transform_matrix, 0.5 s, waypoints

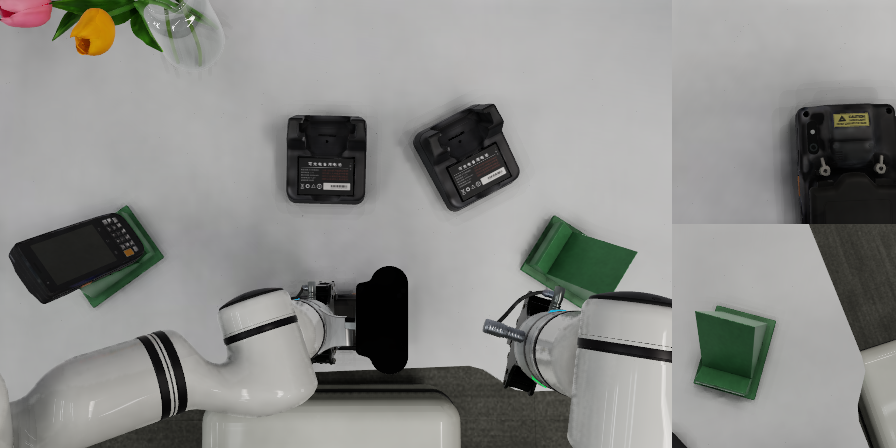R 245 -184 198, -3 -8 -100, -95 31 0, 0. L 263 3 39, 0 -15 -99, -100 2 0, 55. Camera 296 -4 878, 10 -1 -99, -3 -100 0
right matrix: -0.313 -0.949 -0.028 0.245 -0.946 0.314 -0.081 -0.184 0.086 0.001 -0.996 0.198; gripper: 0.000
left matrix: -0.024 -1.000 -0.003 0.263 -0.989 0.024 -0.149 0.003 0.149 -0.001 -0.989 0.039; gripper: 0.055

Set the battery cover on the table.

right matrix: -0.314 -0.949 -0.028 0.245 -0.946 0.315 -0.081 -0.184 0.086 0.001 -0.996 0.198
left matrix: -0.023 -1.000 -0.004 0.263 -0.985 0.024 -0.170 -0.005 0.170 0.000 -0.986 0.039; gripper: 0.014
